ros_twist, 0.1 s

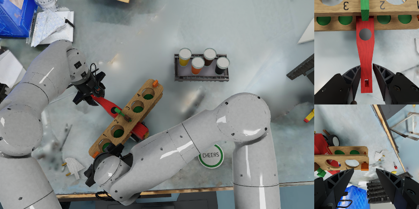R 253 189 190, 34 37 -86, -75 66 0, 59. L 485 213 101, -18 -18 -97, -76 65 2, 34. Camera 120 6 1026, 34 -2 -94, -5 -100 0

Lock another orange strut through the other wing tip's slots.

right_twist: {linear: {x: 0.000, y: 0.000, z: 0.000}, angular: {x: 0.00, y: 0.00, z: 0.00}}
right_gripper: {position: 0.060}
left_twist: {linear: {x: 0.000, y: 0.000, z: 0.000}, angular: {x: 0.02, y: 0.00, z: -0.01}}
left_gripper: {position: 0.036}
